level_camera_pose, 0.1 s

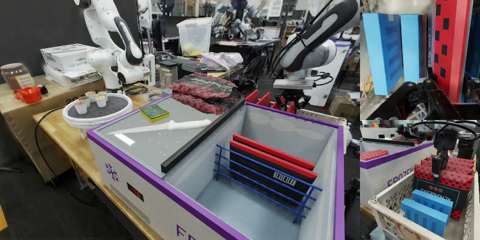R 515 392 725, 12 99 -11, -76 17 63, 37. Camera 553, -1 50 87, 100 1 0
R629598431512599489424517563037

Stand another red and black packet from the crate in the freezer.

R627583433513599489424516563001
